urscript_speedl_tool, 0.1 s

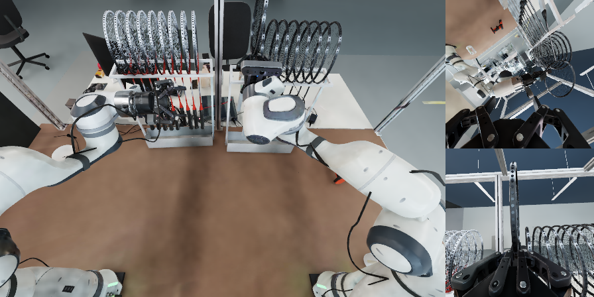R 123 365 692, 2 -25 97, 100 3 -2, 10. L -110 449 512, 100 -6 2, -5 -55 83, 88. Camera 1116, 2 81 58, 100 -3 0

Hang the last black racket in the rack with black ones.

speedl(in_tool([-0.193, 0.013, 0.057, -0.02, -0.35, -0.03]), a=5) # right
rq_move(255) # right
speedl(in_tool([0.000, 0.000, 0.000, 0.00, 0.00, 0.00]), a=5) # left
rq_move(0) # left
